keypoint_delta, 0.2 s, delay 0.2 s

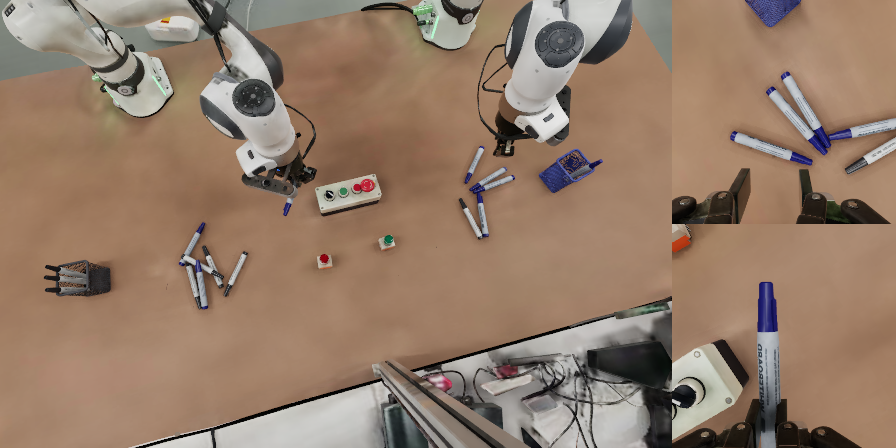R -105 830 353, 8 100 -1, -96 8 29, 15. L 414 770 426, 20 98 3, -18 6 -98, 40. Camera 951, 0 96 27, 100 0 0

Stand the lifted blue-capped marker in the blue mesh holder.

R533492524489501508516499487 L470491502462504503466503512
